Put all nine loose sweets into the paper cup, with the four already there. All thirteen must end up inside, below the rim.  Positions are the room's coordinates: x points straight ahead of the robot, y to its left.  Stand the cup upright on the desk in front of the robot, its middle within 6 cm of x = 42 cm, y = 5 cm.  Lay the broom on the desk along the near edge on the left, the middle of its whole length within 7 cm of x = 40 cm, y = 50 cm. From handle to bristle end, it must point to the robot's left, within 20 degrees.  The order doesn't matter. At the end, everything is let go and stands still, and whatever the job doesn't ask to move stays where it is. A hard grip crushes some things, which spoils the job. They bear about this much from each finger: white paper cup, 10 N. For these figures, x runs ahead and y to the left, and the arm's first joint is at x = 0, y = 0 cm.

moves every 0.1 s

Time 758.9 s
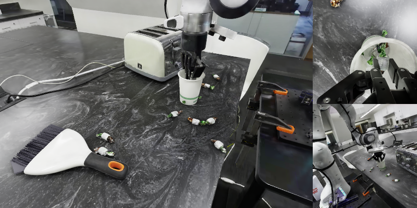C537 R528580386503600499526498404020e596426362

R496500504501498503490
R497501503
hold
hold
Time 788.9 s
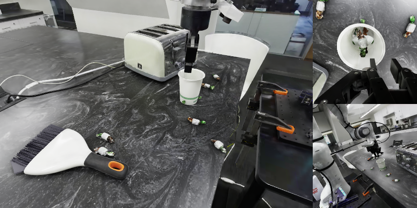C537 R524563377498600501483501401029e609420354

R518503448498514498500
R517515454498514498500
R514521459499513498500
R510531466499513499500
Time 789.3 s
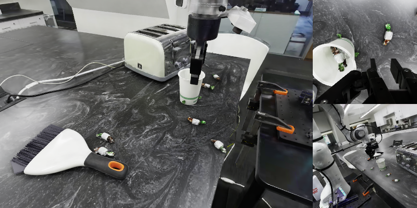C537 R527566363500600501470501405029e609420351

R508539472499513499500
R506542478499512499500
R505535485499509499500
R504531490499506499500
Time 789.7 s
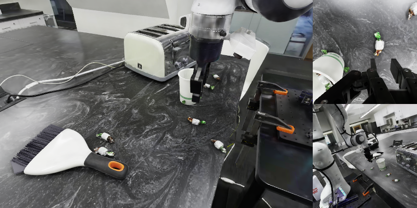C537 R528576356501600500460501408029e601422354

R502527495499503500500
R501524498
R500521498
R500518498
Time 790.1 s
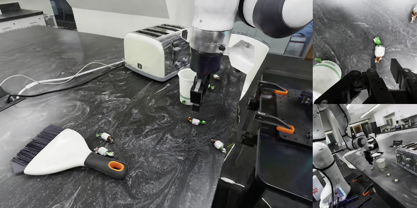C537 R529583356500600500459500409029e595425357

R499515498
R499512498
R499511499
R499511499
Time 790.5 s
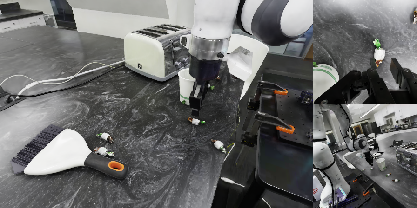C537 R529587355500600500458500409029e591427358

R499510499
R500508499
R500505500
R500502500
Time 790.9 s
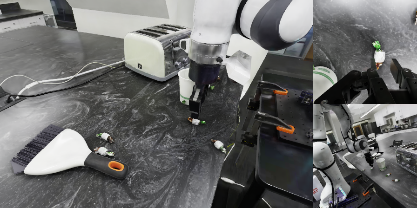C537 R529589355500600500458500409029e589429358

hold
hold
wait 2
R501506500500500499515
R501511500500500499515
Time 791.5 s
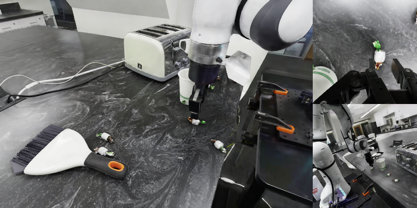C537 R529589355501600500458500409037e589429358

R501515500500499499511
R500515500
R499515500
R499513500
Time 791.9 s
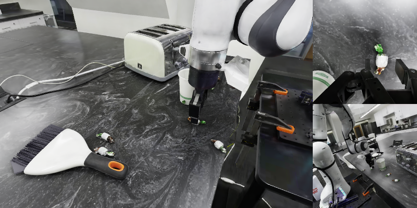C537 R529593355501600500459500409044e585431359

R499512500500499500500
R499511499
R499509499
R499506499
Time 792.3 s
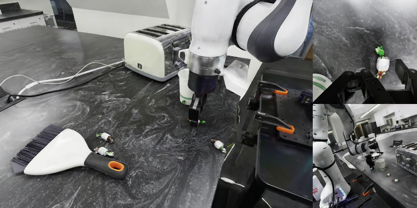C537 R529596355501600500460501408044e583433359

R499503500
hold
hold
hold
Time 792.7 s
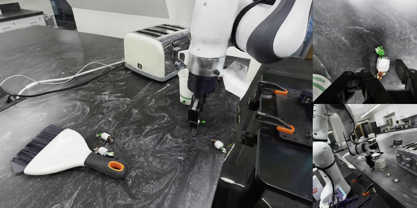C537 R529596355501600500460501408044e582434359

hold
hold
R500500500500500500460
R500500500500500500460
R500500500500500500460
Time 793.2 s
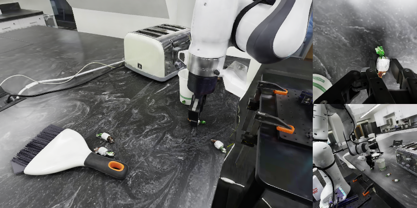C537 R529596355501600500460500408027e582434359

R500500500500500500469
R500500500500500500477
R500500500500500500479
R500479500500500500479
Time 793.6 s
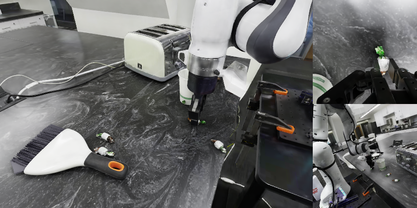C537 R529596355501600500460500408020e583433359

R500458500500500500479
R501437501
R505422504
R512418516
